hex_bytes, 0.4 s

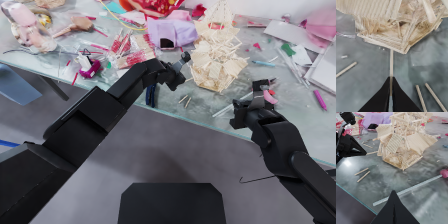R 216 399 267, -16 49 86, 98 0 18, 0. L 63 491 439, 60 71 36, 51 1 -86, 3. Base. Camera 538, 0 87 50, 100 0 0

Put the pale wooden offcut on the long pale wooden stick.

800800800800800800FFF8187EC7DB80681C7F3FFF800800800
